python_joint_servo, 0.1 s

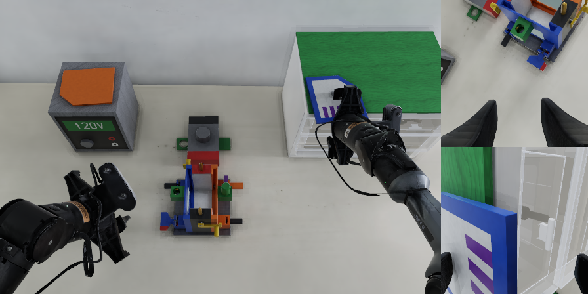R joints 7 94 -66 -13 17 106, 464 -249 218, 76 3 -65, -65 -2 -76, 99. L joints -27 60 -55 1 61 32, 227 192 256, 44 -19 -87, -78 -57 -27, 36. Camera 4 4 865, 51 0 -86, 1 -100 0
right.servo_j([0.131, 1.639, -1.150, -0.232, 0.300, 1.856])
right.gripper.move(0.099)
left.servo_j([-0.465, 1.044, -0.961, 0.016, 1.071, 0.563])
left.gripper.move(0.036)

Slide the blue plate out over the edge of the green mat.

right.servo_j([0.118, 1.616, -1.106, -0.195, 0.315, 1.822])
